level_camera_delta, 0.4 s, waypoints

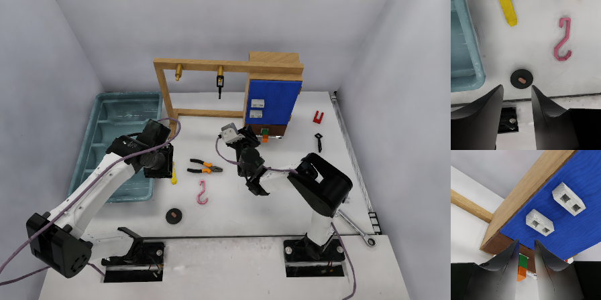R 88 756 570, -7 -7 100, 77 -64 1, 19. L -192 763 379, 7 92 38, 100 -7 -2, 35. Camera 942, 1 85 53, 100 -1 0

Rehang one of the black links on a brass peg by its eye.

R452476501505502538508 L440444492538503503501
